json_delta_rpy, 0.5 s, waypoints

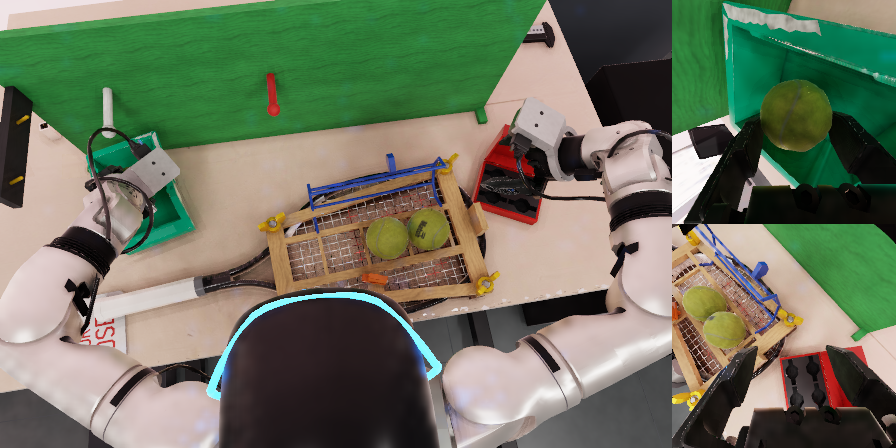R 311 -278 128, 35 54 -77, 83 -56 -2, 75. L 370 299 55, 56 20 -81, -66 -49 -58, 58. Camera 59 -4 692, 31 -4 -95, -11 -99 0

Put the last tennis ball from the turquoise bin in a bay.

{"right": {"position": {"x": 39.2, "y": -45.1, "z": 14.2}, "rotation": {"roll": 0.5, "pitch": -0.1, "yaw": -19.0}, "grip": 0.93}, "left": {"position": {"x": -16.0, "y": -27.0, "z": 48.2}, "rotation": {"roll": -2.0, "pitch": -10.9, "yaw": -2.8}, "grip": 0.58}}
